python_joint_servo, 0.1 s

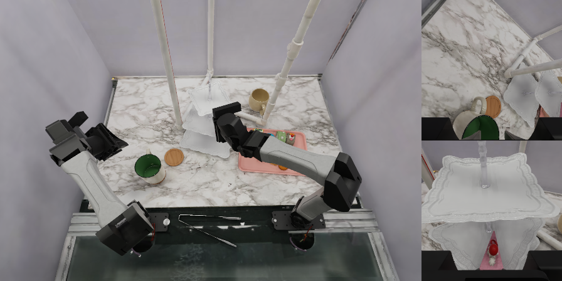R joints 53 88 67 -13 28 19, 312 -3 188, 81 30 -49, 34 -94 -2, 27. L joints 40 61 69 -70 38 -2, 210 344 243, 68 -23 -69, 31 -77 56, 32. Camera -167 42 961, 49 -1 -87, -1 -100 0
right.servo_j([0.921, 1.536, 1.174, -0.231, 0.484, 0.330])
right.gripper.move(0.027)
left.servo_j([0.700, 1.063, 1.212, -1.219, 0.663, -0.038])
left.gripper.move(0.032)

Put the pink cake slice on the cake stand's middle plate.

right.servo_j([0.915, 1.560, 1.170, -0.187, 0.474, 0.314])
right.gripper.move(0.021)
